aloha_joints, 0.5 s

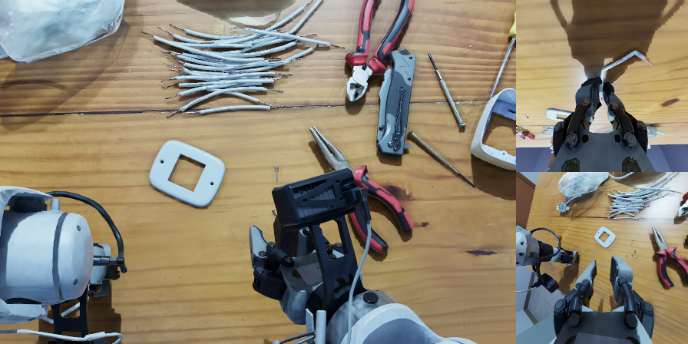R joints -79 -50 33 -137 -45 53 33, 297 -12 144, 64 46 -61, 25 -88 -40, 24. L joints -20 -67 63 -112 109 -30 1, 281 195 12, 0 0 -100, 6 100 0, 2. Camera 216 2 902, 19 -1 -98, -7 -100 0
[-0.350, -1.173, 1.100, -1.950, 1.909, -0.525, 0.020, 0.02, -1.373, -0.871, 0.583, -2.388, -0.781, 0.926, 0.580, 0.20]

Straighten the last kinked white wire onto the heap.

[-0.381, -1.145, 1.076, -1.963, 1.843, -0.545, 0.026, 0.00, -1.381, -0.876, 0.594, -2.388, -0.797, 0.918, 0.594, 0.21]
